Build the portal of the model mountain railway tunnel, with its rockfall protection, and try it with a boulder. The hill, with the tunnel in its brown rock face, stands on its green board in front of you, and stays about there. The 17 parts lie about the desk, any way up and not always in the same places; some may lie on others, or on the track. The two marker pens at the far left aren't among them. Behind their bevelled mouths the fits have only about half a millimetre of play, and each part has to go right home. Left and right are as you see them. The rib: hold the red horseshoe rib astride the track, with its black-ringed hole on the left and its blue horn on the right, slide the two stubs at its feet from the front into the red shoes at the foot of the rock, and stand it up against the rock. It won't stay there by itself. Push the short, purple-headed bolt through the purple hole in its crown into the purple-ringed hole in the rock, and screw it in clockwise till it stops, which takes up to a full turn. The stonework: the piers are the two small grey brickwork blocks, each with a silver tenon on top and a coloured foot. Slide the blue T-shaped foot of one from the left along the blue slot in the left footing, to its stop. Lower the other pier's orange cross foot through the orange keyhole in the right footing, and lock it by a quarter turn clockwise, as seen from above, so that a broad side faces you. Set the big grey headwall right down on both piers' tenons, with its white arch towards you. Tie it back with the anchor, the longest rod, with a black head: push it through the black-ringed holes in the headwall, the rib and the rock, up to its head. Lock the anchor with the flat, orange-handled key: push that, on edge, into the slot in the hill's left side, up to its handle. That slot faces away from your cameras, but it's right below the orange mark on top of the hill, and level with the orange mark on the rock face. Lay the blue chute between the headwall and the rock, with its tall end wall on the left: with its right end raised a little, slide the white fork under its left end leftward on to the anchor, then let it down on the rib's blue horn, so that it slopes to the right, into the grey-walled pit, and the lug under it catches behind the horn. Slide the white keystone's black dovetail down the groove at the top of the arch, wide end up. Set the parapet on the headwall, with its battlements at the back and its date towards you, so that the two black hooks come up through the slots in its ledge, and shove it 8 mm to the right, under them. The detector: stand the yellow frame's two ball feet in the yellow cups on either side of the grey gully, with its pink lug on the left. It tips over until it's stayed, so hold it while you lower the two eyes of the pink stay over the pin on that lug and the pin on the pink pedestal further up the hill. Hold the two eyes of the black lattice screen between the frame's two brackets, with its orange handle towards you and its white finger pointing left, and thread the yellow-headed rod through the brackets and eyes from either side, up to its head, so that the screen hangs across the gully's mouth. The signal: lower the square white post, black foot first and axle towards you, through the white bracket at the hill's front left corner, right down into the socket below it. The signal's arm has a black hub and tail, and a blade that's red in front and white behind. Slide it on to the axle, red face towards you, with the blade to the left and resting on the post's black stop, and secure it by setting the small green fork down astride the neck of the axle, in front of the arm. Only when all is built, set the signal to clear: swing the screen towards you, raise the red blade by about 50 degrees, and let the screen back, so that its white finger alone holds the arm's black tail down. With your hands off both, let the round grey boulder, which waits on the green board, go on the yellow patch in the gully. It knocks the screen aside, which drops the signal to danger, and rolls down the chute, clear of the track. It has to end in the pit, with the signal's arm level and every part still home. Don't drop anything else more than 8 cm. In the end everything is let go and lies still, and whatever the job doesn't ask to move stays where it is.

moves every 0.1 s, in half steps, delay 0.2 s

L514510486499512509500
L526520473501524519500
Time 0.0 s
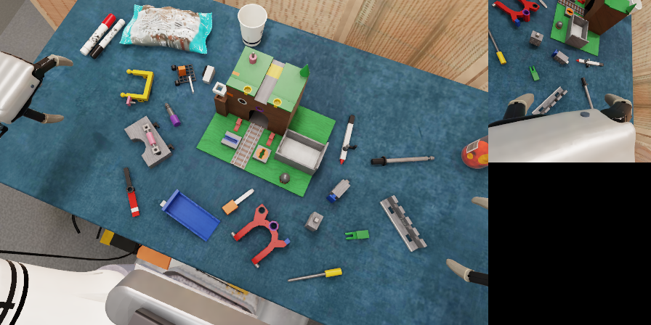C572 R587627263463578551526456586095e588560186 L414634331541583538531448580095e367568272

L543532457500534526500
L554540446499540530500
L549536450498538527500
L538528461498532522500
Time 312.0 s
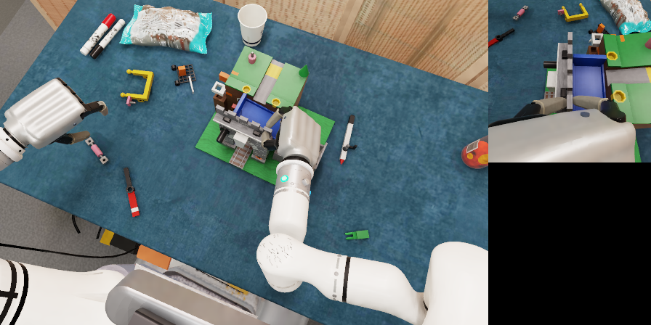C572 R512652318437570534544496590006e562600241 L427644318528593525569462562047e363565259

R513502490
R509502494e503490507
R503502497e499492509
hold
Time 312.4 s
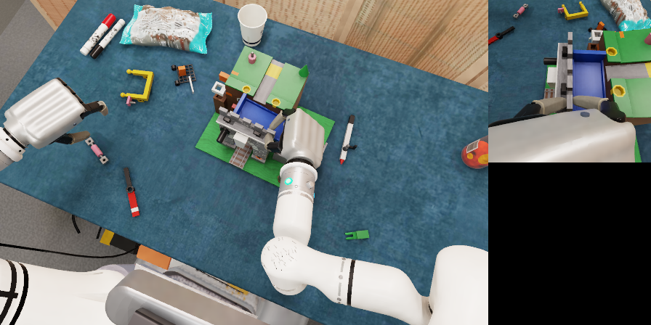C572 R513653317437569534544496590006e563599240 L427644318528593525569462562047e363565259

hold
hold
R501502497500502500519 L500500500500500500470
R502502499500502500519 L500500500500500500470
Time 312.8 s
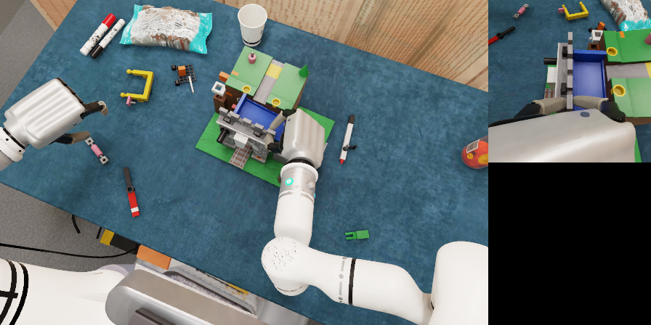C572 R513653317437570534544496590006e563599241 L427644318528593525569462562047e363565259

R502502499500500500509 L500500500500500500488
R498500501500500500505
hold
hold
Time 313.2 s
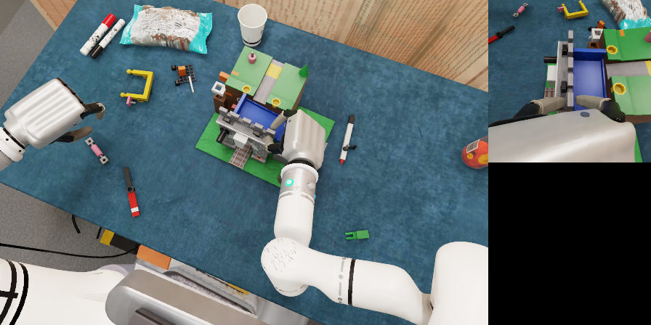C572 R514653316437570534544496590013e563599241 L427644318528593525569462562022e363565259

hold
R512482493 L501504519494490502500
R528468484 L501510536490480506500
R546458475502498495500 L505518561488474507500
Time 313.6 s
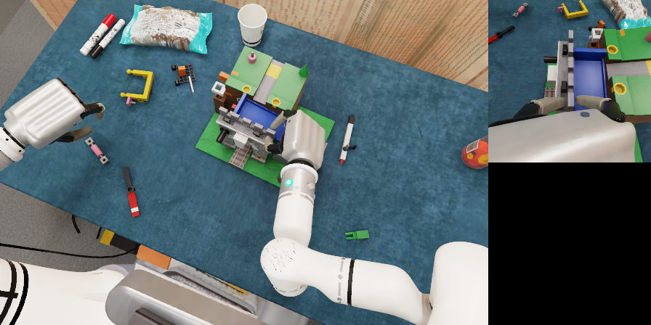C572 R514652316437570534544496590013e565597240 L427644319526593525568464564022e363566260

R554456468502496488500 L509524576485472506500
R572460448504490479500 L513530587484470504500
R585466432507486474500 L515532587483470505500
R595480419506486467500 L517536586482470503500
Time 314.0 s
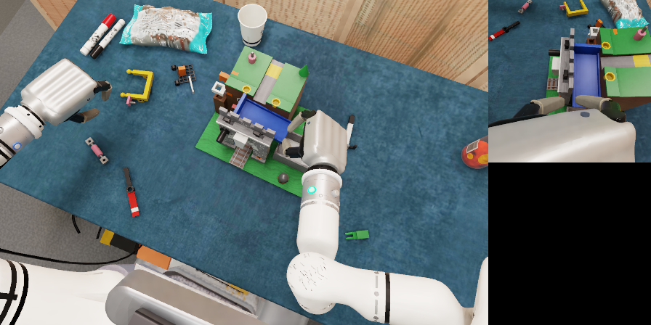C572 R525643309441574534540490591013e575589235 L427649335515597522556474579022e364569264

R592488418508484467500 L521538584483470500500
R591496414507482465500 L518544583484470502500
R591502410507482463500 L516544584486472501500
R589508411506482461500 L516550582486472503500
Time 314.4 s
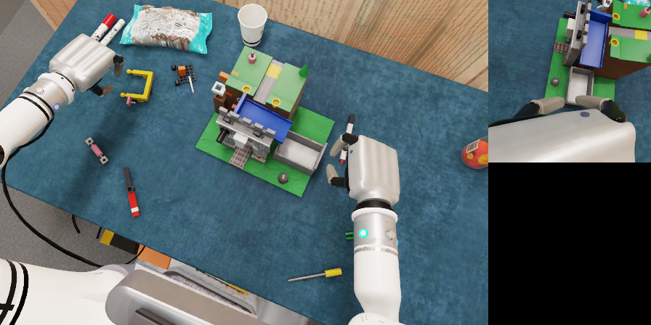C572 R545639293457584533526477594014e586577221 L429657352506599513539486591022e371577277

R589512411507482458500 L514556578487472505500
R587514411509480458500 L517566564486474503500
R587518411509480458500 L514570552488478503500
R569514429508480460500 L512566530490484502500
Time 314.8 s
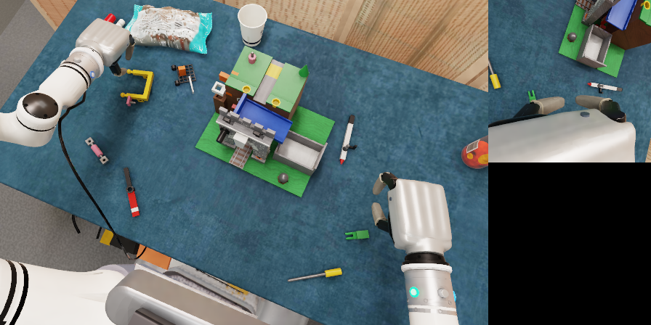C572 R563641275478591534506466594014e590570208 L430667369500600505520495598022e385584292

R551512445507482465500 L512558513493490503500
R524504473503490481500 L507534501
R504504490 L507512497
hold
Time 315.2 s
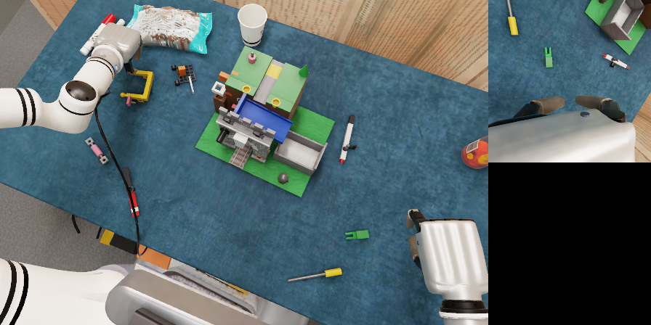C572 R575644264495593537488463592014e591569201 L432678374498600500512500599022e395590297

hold
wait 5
L500514500
L500524500
L503526497
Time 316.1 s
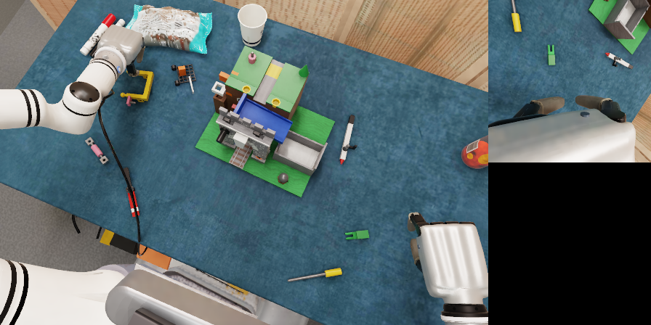C572 R574644264495593537487463592014e590569201 L431679374498600500512500599022e396591297

L503518497
L501514497
L500514500
L499516498
